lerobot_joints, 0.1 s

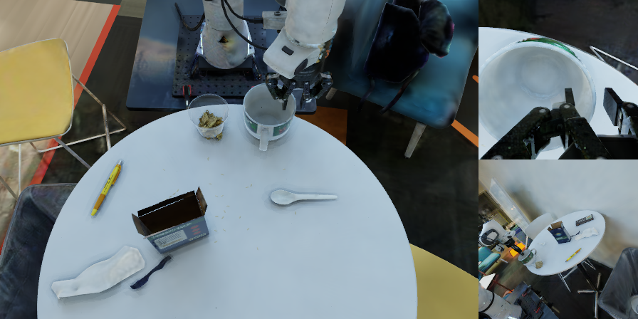R joints 7 -26 18 -153 10 130 16, 353 164 87, 1 0 -100, 0 100 0, 36. Camera 814 39 725, -45 0 -89, 0 100 0
{"j1.pos": 7.1, "j2.pos": -26.1, "j3.pos": 18.2, "j4.pos": -153.3, "j5.pos": 9.5, "j6.pos": 130.1, "j7.pos": 15.9, "grip.pos": 41}

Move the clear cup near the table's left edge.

{"j1.pos": 6.6, "j2.pos": -30.9, "j3.pos": 13.1, "j4.pos": -149.9, "j5.pos": 10.1, "j6.pos": 121.2, "j7.pos": 9.8, "grip.pos": 41}
